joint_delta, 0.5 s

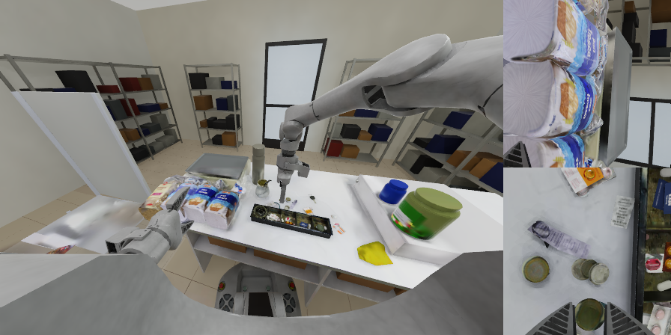R joints 25 -16 -135 -77 -108 47 -46, 279 -124 56, -9 2 -100, -97 25 9, 24. L joints 153 -18 -12 -163 -97 21 25, 121 251 187, 93 -1 -36, 36 1 93, 119. Base. Camera -227 25 568, 84 0 -54, 0 -100 -1

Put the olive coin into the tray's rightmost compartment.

R503499501498502503499497 B500500500
